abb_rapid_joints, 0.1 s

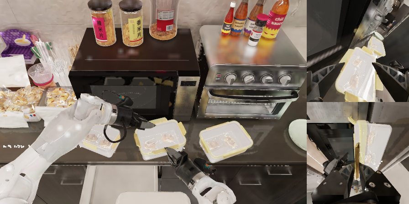R joints -109 -71 82 -127 114 17 -24, 420 -51 87, 78 60 -17, -18 -4 -98, 5. L joints 26 -44 -30 -88 -86 54 -18, 519 26 141, 26 -78 -57, -71 -55 43, 74. Camera 0 3 854, 66 1 -75, 2 -100 1
T_ROB_R: MoveAbsJ [-109.4,-70.5,82.3,-127.0,113.9,17.3,-24.1], vmax, fine, tool0;
T_ROB_R: g_MoveTo 5.0;
T_ROB_L: MoveAbsJ [26.4,-43.8,-30.0,-88.1,-85.6,53.6,-18.1], vmax, fine, tool0;
T_ROB_L: g_MoveTo 74.2;

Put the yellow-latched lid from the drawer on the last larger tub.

T_ROB_R: MoveAbsJ [-106.8,-67.0,85.2,-125.2,120.5,22.3,-26.7], vmax, fine, tool0;
T_ROB_R: g_MoveTo 0.0;
T_ROB_L: MoveAbsJ [25.8,-46.6,-28.9,-86.5,-86.0,53.3,-16.5], vmax, fine, tool0;
T_ROB_L: g_MoveTo 73.4;
